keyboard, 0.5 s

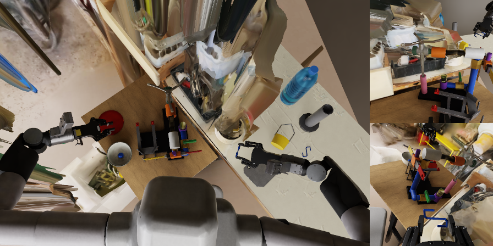R 220 1051 219, -87 38 33, 18 -38 91, 41. L -269 1083 321, 89 35 30, 32 0 -95, 19. Camera 1223, 1 95 30, 100 -1 0

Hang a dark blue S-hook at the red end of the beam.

R> a98 f39 w4 k26 q2 j6 x41 L> x1
